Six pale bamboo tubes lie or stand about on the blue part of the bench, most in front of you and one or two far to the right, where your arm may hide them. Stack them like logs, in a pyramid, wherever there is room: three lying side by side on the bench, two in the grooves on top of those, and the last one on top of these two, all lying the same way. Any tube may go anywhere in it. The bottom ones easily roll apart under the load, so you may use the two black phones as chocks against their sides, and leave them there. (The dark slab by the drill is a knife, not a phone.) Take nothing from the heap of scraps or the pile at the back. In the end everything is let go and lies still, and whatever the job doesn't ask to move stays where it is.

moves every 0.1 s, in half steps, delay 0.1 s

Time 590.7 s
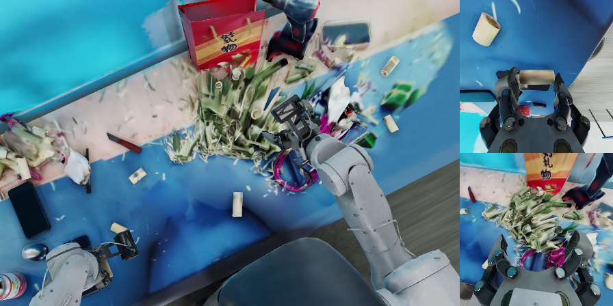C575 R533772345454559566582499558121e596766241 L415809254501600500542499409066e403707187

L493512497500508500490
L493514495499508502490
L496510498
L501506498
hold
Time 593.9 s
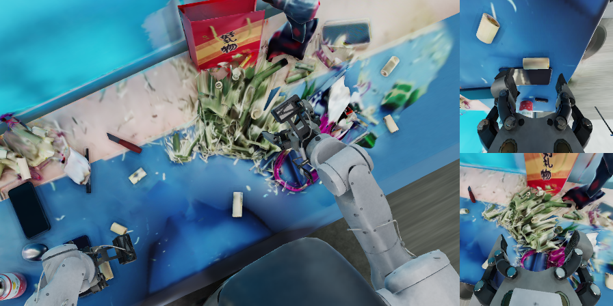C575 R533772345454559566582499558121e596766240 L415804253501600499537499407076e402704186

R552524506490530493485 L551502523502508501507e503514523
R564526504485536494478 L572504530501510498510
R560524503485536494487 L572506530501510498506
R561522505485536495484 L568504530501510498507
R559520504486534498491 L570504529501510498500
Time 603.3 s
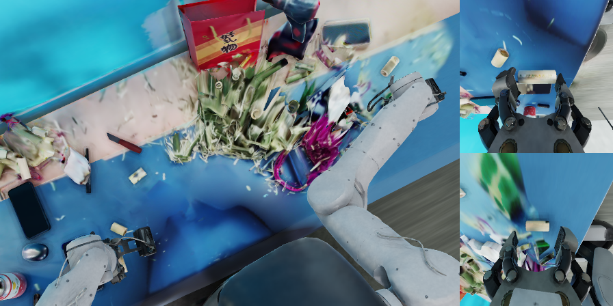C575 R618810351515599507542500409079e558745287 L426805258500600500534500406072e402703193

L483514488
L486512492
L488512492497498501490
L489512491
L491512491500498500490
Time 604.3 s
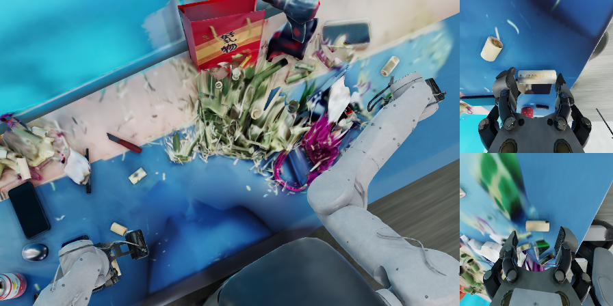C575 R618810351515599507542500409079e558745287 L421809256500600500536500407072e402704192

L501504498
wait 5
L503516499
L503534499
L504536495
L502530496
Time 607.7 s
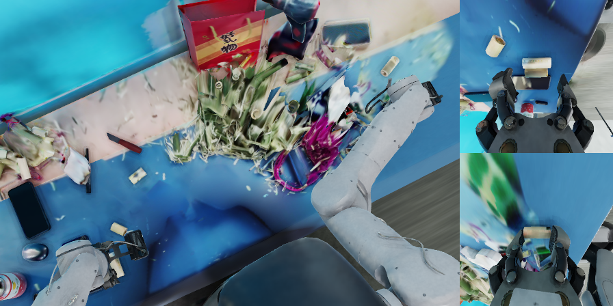C575 R619816352515599507541500409052e560747286 L422804256500600500536500407082e402702190

R498500499500500500488
R498482499
R498462499
R498448504
R496448505
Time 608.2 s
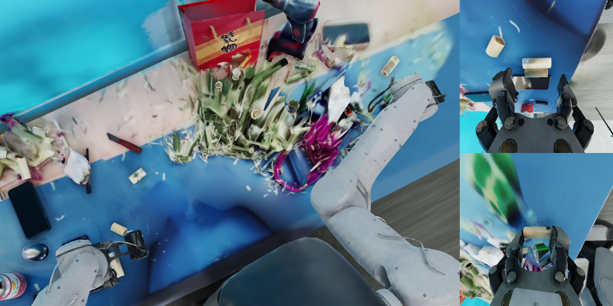C575 R619811351515599506541499409052e560747287 L421804256500600500536500407082e402702190

R496468505
R496488505
R496500500
R496500500
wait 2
R498492504511486496490 L479502513502484496505
R501484507521474492490 L460504526504468491505
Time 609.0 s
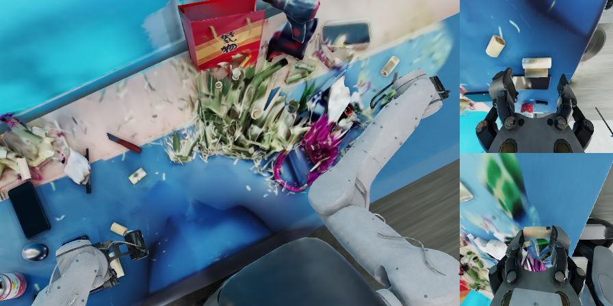C575 R619806352516598509543501410052e558746286 L421804256501600500538500408083e402702190

R504482506524470491490 L443506534506460492507
R505484504524470491490 L448508534506462492500
R505484504525472493490 L450510533506462492505
R504486502525470493490 L450510535507462490500
R506486501522470495490 L448510534508462492500
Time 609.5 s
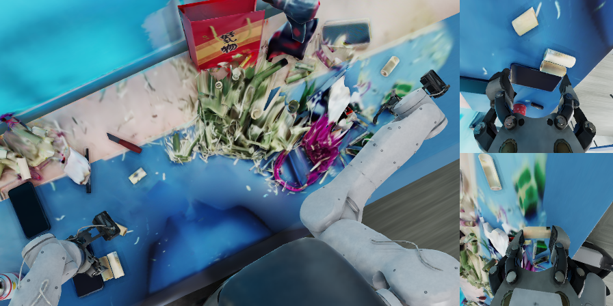C575 R619800355516592535566516427052e555751278 L409805264508599507566500425091e402703191

R507486499521470496490 L446510533508462492500
R506484501523470497490e524532460 L451510531508462492500
R504486500523470497490e532536457 L449510532509462495500
R497486492517468497490 L450510533509462495500
R488484488516466498490 L450510533511462494500
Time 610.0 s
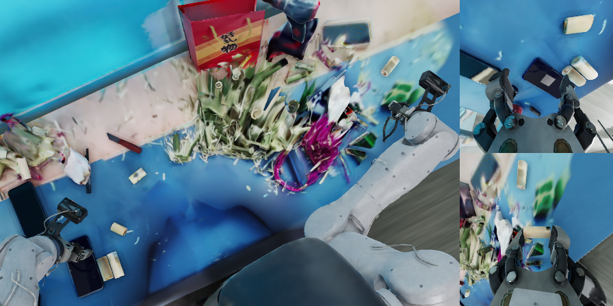C575 R618796356504582557584528454052e558757269 L395806273510598518588499452092e403705194

R467484481511464500490e527524459 L449510532511462496500
R454486471505464502490e530526452 L449512530511462496500
R445488467500468500490 L458510530510468498500
R443492466494476499490 L463510523507474499500
R433492468493476501490e614542395 L469508521505476498500
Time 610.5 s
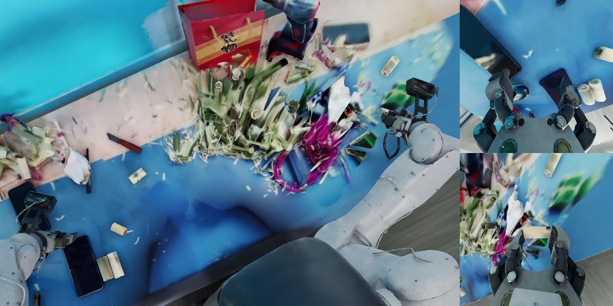C575 R607792351484578560593533482052e565762259 L383808281506595530598500482092e404708198

R466504472493482495490 L481506513503484499500
R473506468491484491490 L481506513504484500500e505518504
R449496471492484499490e593504447 L475508517507480499500e507522505
R439496464491478496490 L470510519507476499500
R467502475493484495490 L481508513504484500500
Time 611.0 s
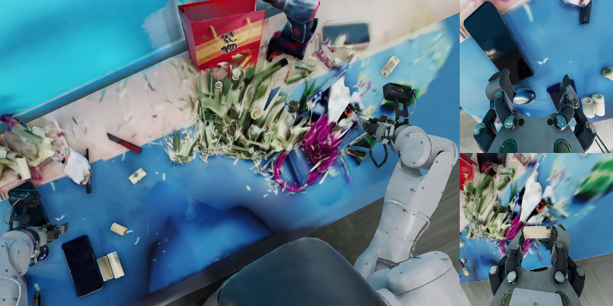C575 R593790345474581552594533495052e586767243 L376809285501594535600499500092e405711200

R461496478493484495490e567490482 L483506514504484500500
R447494472493482497490e586484484 L474506519506480501500
R437494465492476494490 L469508521506476501500
R464498477493486495490 L483506514504484500500
R461496480495486498490e553484504 L483506514504486500500
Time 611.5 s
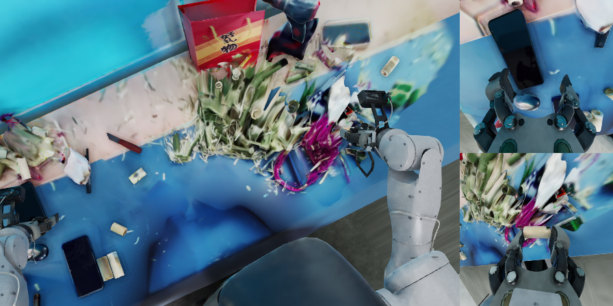C575 R580789339469585543595531507052e602765239 L369810289494592539599499517092e407714203

R447494472493482497490e566478510 L474508519506480501500
R438494466492476494490 L469508521508474501500
R461496478495484496490 L484508512504484502500
R461496480495486496490 L482508512504486502500
R446494474493482497490e551474533 L474508519505480502500
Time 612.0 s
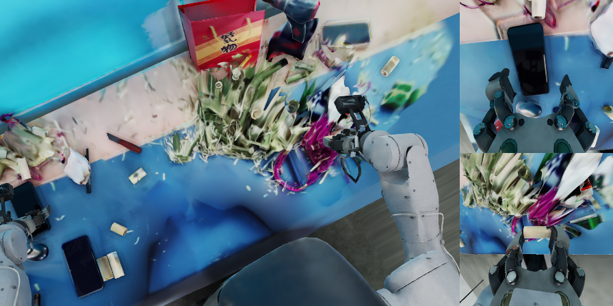C575 R568788333466588534594530518052e613761242 L363810293486590542594499533092e408717207

R434492466493476497490e554468546 L469508521505476502500
R464494482497486497490 L483506514504486502500
R462494483498486495490 L496504505
R445494476493482495490e526474555
R432490470493476495490e529466572
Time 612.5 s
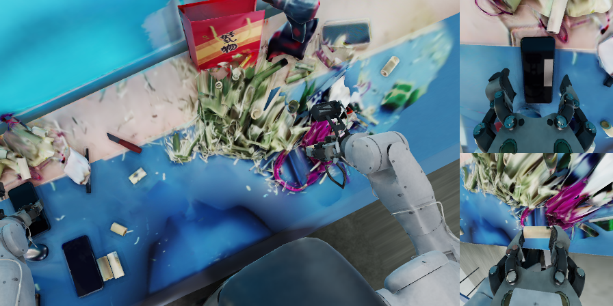C575 R555787326463590523591529530052e620756251 L358811296480588543590499544092e410719211

R465494485498486495490
R463496486498486495490
R445494476496482494490e501476562
R434492471494478493490e500468579
R463494486498486495490
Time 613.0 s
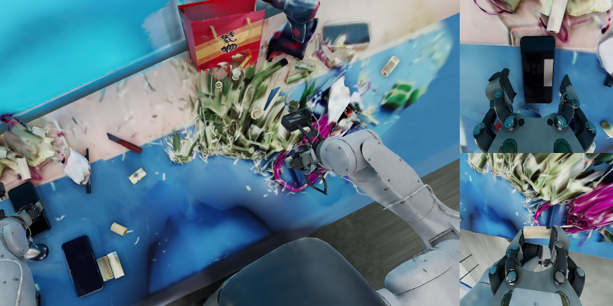C575 R541785319464592513586528543052e622751264 L358811296480588543590499544092e410719211

R463496486500486496490
R448500475498482495490e482484551
R435498469498478495490e472478562
R461496485501486498490
R459498484503486499490
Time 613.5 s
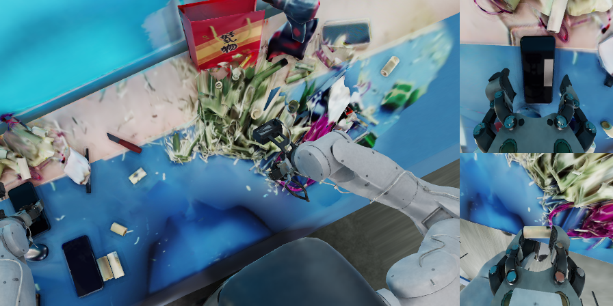C575 R529785313466594506580526555052e618746277 L358811296480588543590499544092e410719211

R446502474502482496490e464490541
R430502465500476496490e453488551
R457500483502484496490
R455502482503486499490
R446506474504482500490
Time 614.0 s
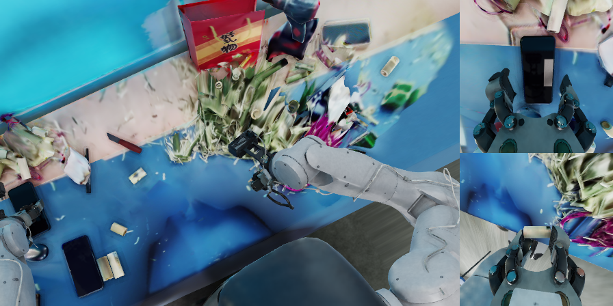C575 R517785308468595502571523566052e610745286 L358811296480588543590499544092e410719211

R432506461504476500490e451488537
R456504476503484499490e472476538
R460504482504486500490
R447510476506482501490
R434512462508476501490
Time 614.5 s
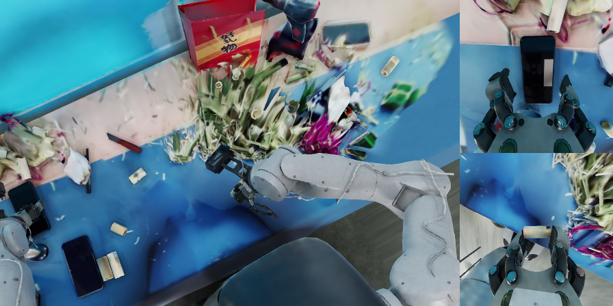C575 R505787301468595501560520577052e601743292 L358811296480588543590499544092e410719211

R456506476504484502490e467482525
R456508476505486502490e470476528
R450514480510482502490
R437516463509476504490
R459508475505486502490
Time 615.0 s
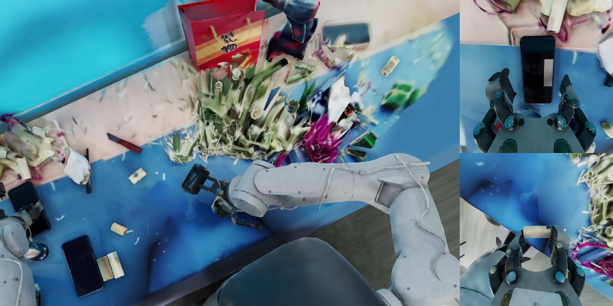C575 R492790294466594501546515588052e591742296 L358811296480588543590499544092e410719211

R459510475505486504490e465486515
R447514472507482505490e456484515
R438518466509476504490
R458510477505486502490
R459510475503486503490
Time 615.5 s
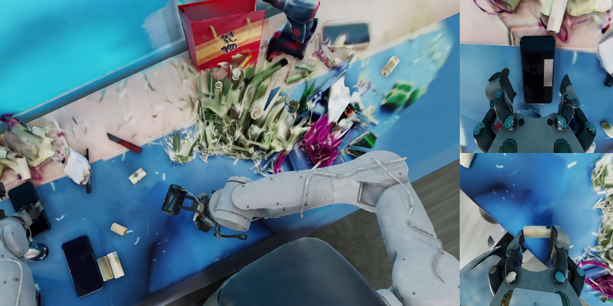C575 R479793287462593501531512594052e580741297 L358811296480588543590499544092e410719211

R445512471507482505490
R434516462508478506490e443498495
R458510472505486504490e463494499
R460510476503486503490
R447514472504482506490
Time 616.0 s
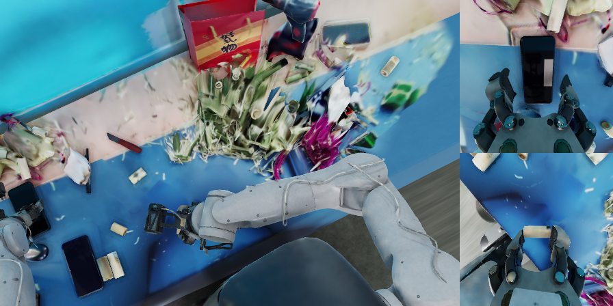C575 R468796280459591500517508598052e570741296 L358811296480588543590499544092e410719211

R436516463506478507490
R459510475505486504490
R459510475504486506490
R447514472503482508490
R442516463504480506490
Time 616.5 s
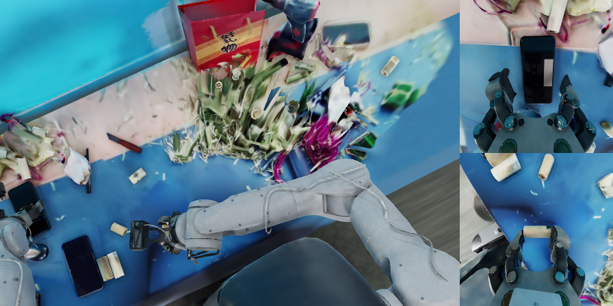C575 R455799274454589496501504600052e561741293 L358811296480588543590499544092e410719211

R459510473503488503490
R466508478502490505490
R468508484502490505490
R471510483501490503490
R474506484501492503490e482508481
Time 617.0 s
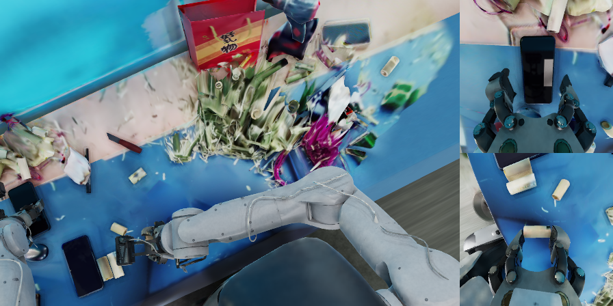C575 R446802268451587493489502599052e553741289 L358811296480588543590499544092e410719211

R479504488501494503490e486508483
R483504488499496502490
R486504492501496503490
R488504492501496503490
R489506491499496502490
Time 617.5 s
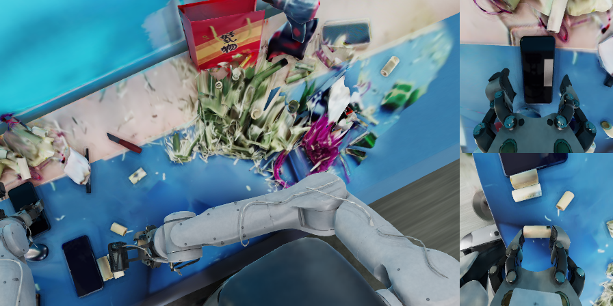C575 R441803266449586491484500599052e550742286 L358811296480588543590499544092e410719211

R489506491499496502490
R491504491
R495502496
hold
hold
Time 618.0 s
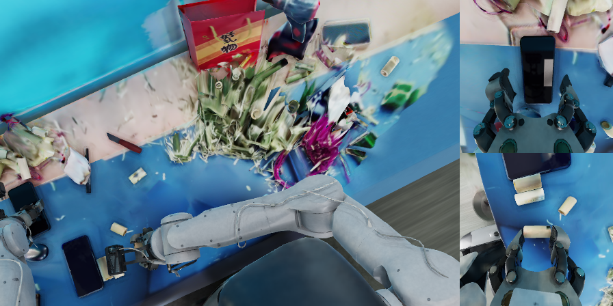C575 R439804264449585490482500598052e547741284 L358811296480588543590499544092e410719211

hold
R479518488500486500490
R460536478500474500490
R457544479501476498490
R462542481500480500490
R478534490500490500490
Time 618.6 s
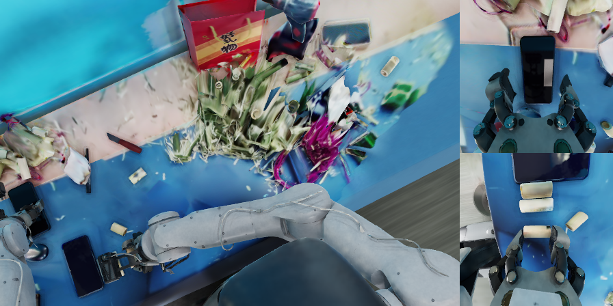C575 R432811260450585482466501594052e541740280 L358811296480588543590499544092e410719211

R494528499
R501516498501500498514
R501506498501500498511
R501500498500500500508
hold
